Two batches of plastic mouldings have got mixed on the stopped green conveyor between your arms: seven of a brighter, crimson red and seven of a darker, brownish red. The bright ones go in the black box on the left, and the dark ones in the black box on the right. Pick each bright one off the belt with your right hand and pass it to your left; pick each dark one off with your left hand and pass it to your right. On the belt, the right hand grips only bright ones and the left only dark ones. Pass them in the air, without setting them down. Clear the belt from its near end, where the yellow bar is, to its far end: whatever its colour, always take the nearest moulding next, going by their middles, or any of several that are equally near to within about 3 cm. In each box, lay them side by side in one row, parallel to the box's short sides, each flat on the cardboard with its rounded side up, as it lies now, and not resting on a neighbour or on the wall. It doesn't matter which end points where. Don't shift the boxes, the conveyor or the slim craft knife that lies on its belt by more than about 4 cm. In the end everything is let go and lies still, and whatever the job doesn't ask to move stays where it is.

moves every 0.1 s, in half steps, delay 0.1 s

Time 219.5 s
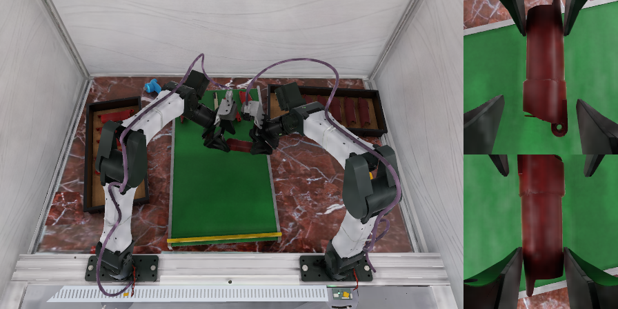C559 R516708382426567509519507598037 L501706386584550479478496403064

R506496509
R506496509
R506496509 L485498504
R505496511 L470494508
R518492506 L433486518500494500500
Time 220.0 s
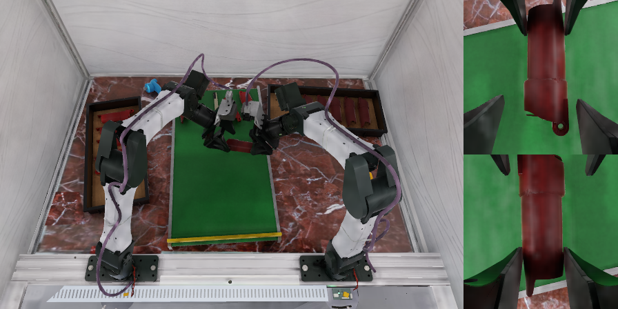C559 R516708381427567509519508598037 L501706386584550479477496403064

R532488503 L395480533500488500500
R559478521504518501490 L382480548498464499500
R584468541506534502490 L389478555498444499500
R595464566508556503490 L418478549498430499500
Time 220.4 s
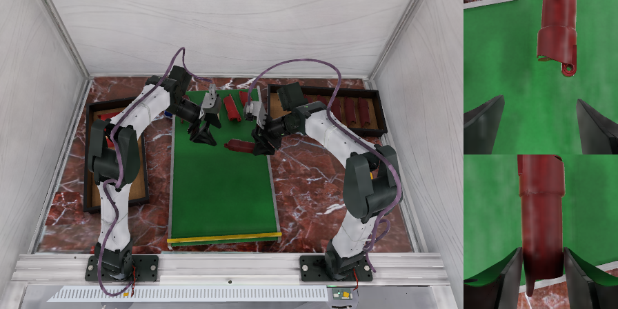C559 R520708382427568510522509597037 L488705392586550486487495401064

R593462582509568501490 L439470560506420499500
R586470597510578500490 L449472581510412503500
R583476607510584497490 L444482595510402503500
R586482614511590495490 L439488604509396504500
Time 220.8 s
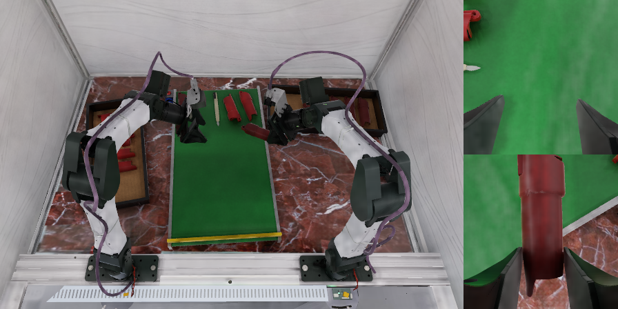C559 R532704392432567531548509587037 L480702394586549512518493402064

R589482619511592495490 L435490606508390503500
R590486624512596497490 L434486608510388503500
R592490628512598497490 L436482602512388501500
R592492636514598495490 L438482596514388501500
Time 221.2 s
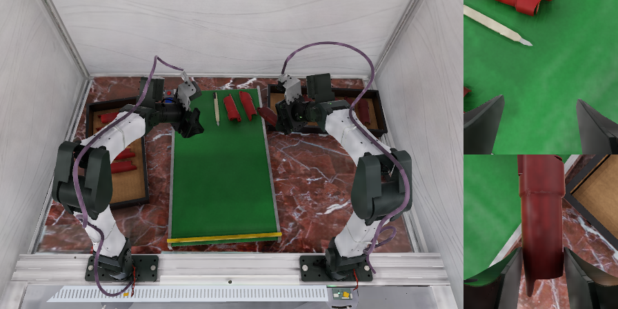C559 R541705404450569553577507563037 L473703403571553547558493419064

R594488637516598495490 L443482589514388501500
R596490636519598494490 L440482587516386502500
R597498632520600492490 L433484585516384502500
R588518610517586493490 L429492584516384502500
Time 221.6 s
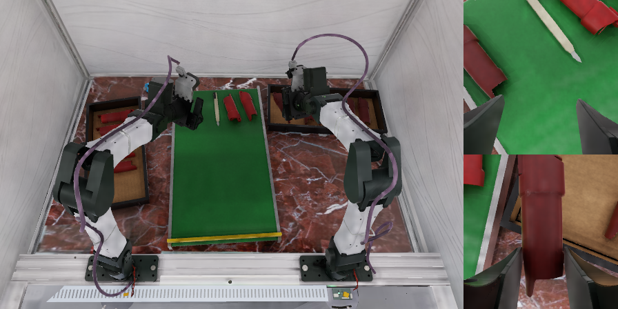C559 R549709420477570567596505529037 L469704412543555572587497451064

R579534592517574493490 L428500586516382502500
R561530562516552495490 L431512578517394500500
R548516547518536496490 L436522565517404500500
R536490539521524495490 L442528542514428501500
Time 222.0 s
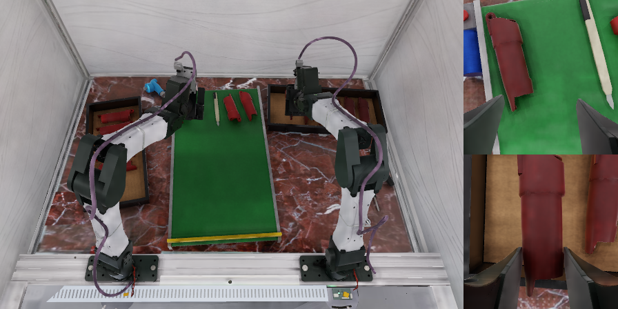C559 R556718428498572570600502502037 L465707420508555583600500491064

R533478533520520497490 L453524530514448501500
R531482525515516496490 L462506522516464502500
R530488519514516495490 L472492522517474500500
R530490517511514495490 L476488520517478500500
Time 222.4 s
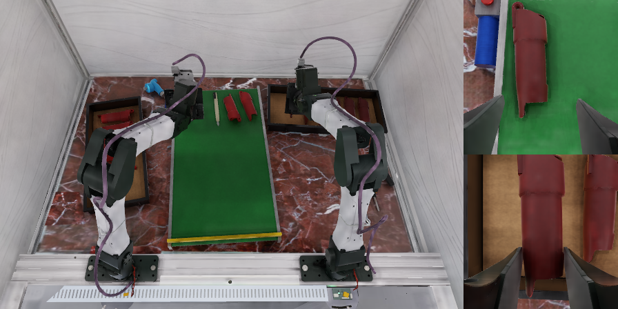C559 R556718431500569572600502498037 L461712423492555583600501509064

R530490517511514495490 L480492518514480501500
R528490516511514495490 L478492516514482501500
R528490516511514495490 L479494515513482502500
R528490516511514495490 L479494515513482502500
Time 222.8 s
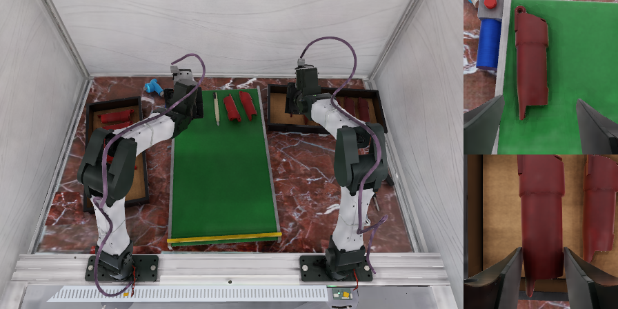C559 R556718431500568573600502498037 L461712423492554584600500510064

R528490516511514495490 L479494515513482502500
R528490516511514495490 L479494515513482502500
R527490514509512494490 L479494515513482502500
R525490513508510496490 L479494515513482502500
R523492512508510496490 L479496515513482502500
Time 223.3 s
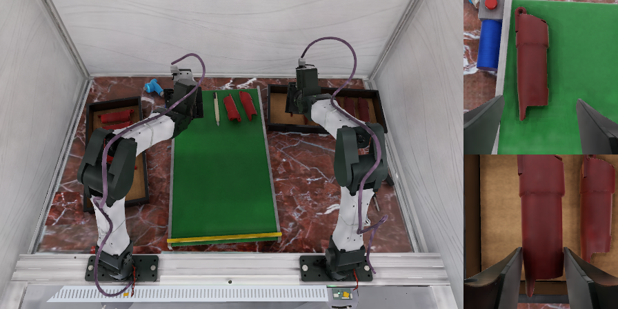C559 R557718432502567574600502496037 L461711423491553584599500510064

R522492511508508496490 L481496513512484501500
R522492511508510496490 L484500508509488501500
R523492509505508496490 L485502504506490502500
R523490509505508496490 L486502502505490504500
